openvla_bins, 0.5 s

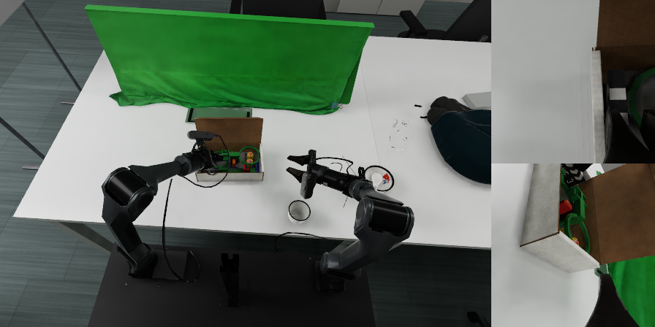R 157 3 920, -78 -30 54, 1 -88 -47, 40. L -162 -28 1018, -14 -6 99, 99 6 14, 21. Camera 934, 2 -52 -85

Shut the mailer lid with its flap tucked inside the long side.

128 128 128 128 128 128 102 130 120 116 128 128 128 54
